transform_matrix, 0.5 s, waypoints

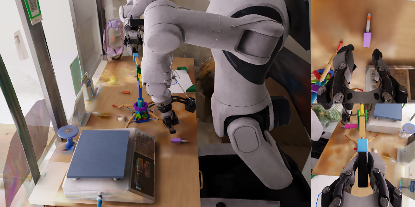R 427 -154 288, -20 84 -50, 97 25 3, 20. L 233 134 74, -29 -5 -96, -6 100 -3, 37. Camera 245 1013 825, 6 -81 -58, -100 -7 0
right matrix: -0.154 0.967 -0.202 0.427 0.473 0.252 0.844 -0.154 0.867 0.035 -0.496 0.288; gripper: 0.020
left matrix: -0.955 -0.061 -0.291 0.233 -0.048 0.998 -0.049 0.134 0.293 -0.032 -0.956 0.074; gripper: 0.037

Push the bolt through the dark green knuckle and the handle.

right matrix: -0.155 0.967 -0.202 0.427 0.473 0.252 0.845 -0.154 0.868 0.035 -0.496 0.288; gripper: 0.003
left matrix: -0.966 0.026 -0.257 0.231 0.024 1.000 0.013 0.140 0.257 0.007 -0.966 0.066
